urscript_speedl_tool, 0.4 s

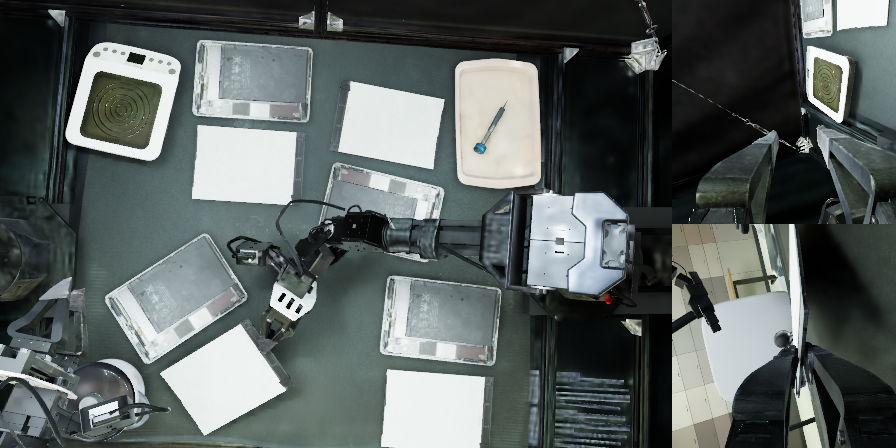R -69 772 -139, -53 36 -77, 22 93 28, 4. L -280 585 -41, 20 42 89, -9 91 -41, 28. Camera 840, 6 100 7, 100 -6 0

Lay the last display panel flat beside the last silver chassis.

speedl(in_tool([0.001, 0.045, 0.011, -0.41, 0.00, 0.00]), a=5) # right
rq_move(255) # right
speedl(in_tool([0.000, 0.000, 0.000, 0.00, 0.00, 0.00]), a=5) # left
rq_move(135) # left
